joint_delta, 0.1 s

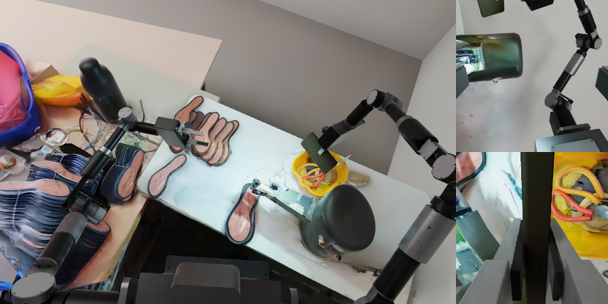R joints -141 -69 -85 76 -4 68 -46, 561 -367 265, -20 27 -94, 57 -75 -34, 10. L joints -130 -81 126 -54 -130 82 8, 565 77 291, -22 -96 18, 1 18 98, 77. Camera 67 -25 1356, 39 1 -92, 6 -100 2

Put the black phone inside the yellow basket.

R466535475456508500492490 L480493504534500516482501
